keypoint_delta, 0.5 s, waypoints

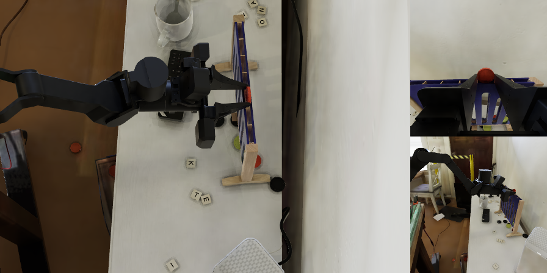R 69 1174 455, 99 13 6, 6 1 -100, 28. Camera 1430, 0 95 30, 100 0 0

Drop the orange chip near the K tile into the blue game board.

R500500500499500521501500478
